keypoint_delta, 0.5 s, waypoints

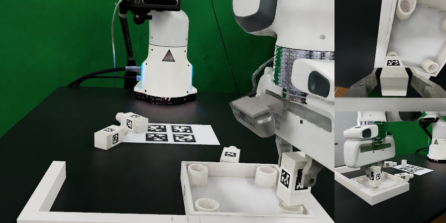R 178 201 451, 1 100 0, -26 0 97, 30. Camera 289, 1 28 96, 100 -5 0

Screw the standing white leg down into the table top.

R501502501454500514542500484
